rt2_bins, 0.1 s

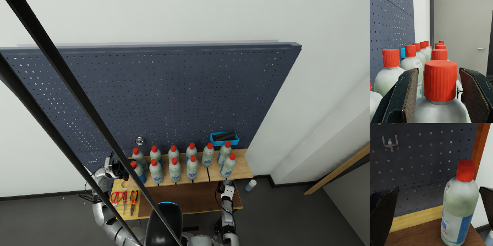R 340 -325 225, 98 -19 -10, -19 -98 -1, 71. L 284 190 516, 21 -93 31, -98 -22 0, 36. Camera -41 -61 1145, 70 2 -72, 4 -100 1

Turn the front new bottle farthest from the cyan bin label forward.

0 134 123 123 131 134 114 38 128 128 128 128 127 148 255
